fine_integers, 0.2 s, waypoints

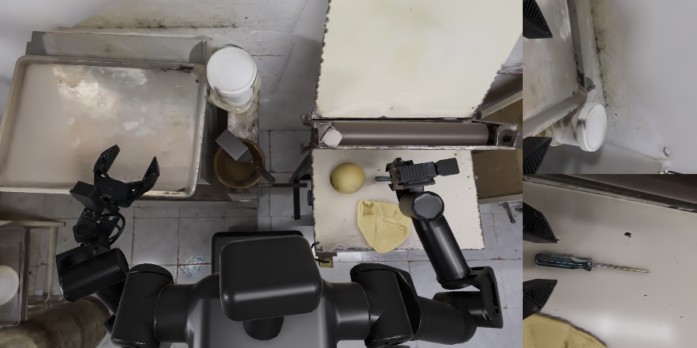R 323 -462 77, 10 -18 -98, -99 -14 -8, 42. L 369 325 298, 92 -28 -28, -30 -95 -1, 103. Camera 158 11 1068, 18 -2 -98, -1 -100 2
32306,-46188,7741,23038,-20086,3038,4246,36918,32511,29761,23596,-3658,17629,10300

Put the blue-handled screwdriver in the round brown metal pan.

32327,-46998,7178,22566,-20304,2571,4260,36918,32511,29761,23596,-3658,17629,10300
